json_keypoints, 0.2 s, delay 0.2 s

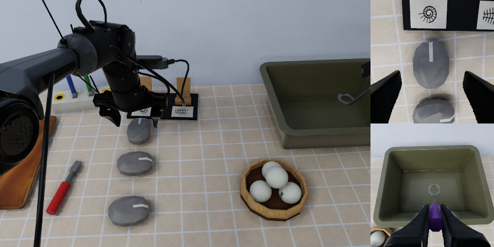R 419 -300 208, 66 0 -75, 1 -100 1, 15. L 482 139 56, 18 -3 -98, -7 -100 2, 76. Camera 10 27 525, 70 1 -71, -1 -100 -2
{"right": {"points": [340.2, -299.5, 298.2, 419.0, -282.3, 207.6, 419.3, -317.1, 207.9]}, "left": {"points": [459.8, 142.5, 174.0, 478.5, 90.8, 56.9, 485.3, 186.9, 55.2]}}

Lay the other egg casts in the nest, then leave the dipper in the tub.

{"right": {"points": [427.6, -347.2, 238.3, 509.9, -345.5, 149.6, 504.7, -376.2, 149.7]}, "left": {"points": [460.0, 142.6, 174.0, 478.5, 90.3, 57.0, 485.3, 187.4, 55.1]}}
